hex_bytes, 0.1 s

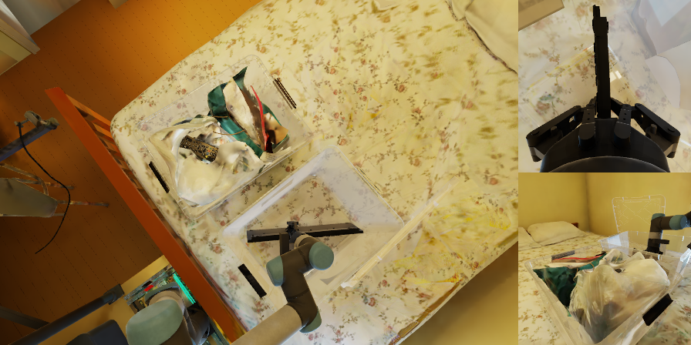R 114 1188 -81, -25 96 15, -3 -16 99, 25. Camera 1301, 0 99 13, 100 0 0

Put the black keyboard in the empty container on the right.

8008008008017FF7F94C2
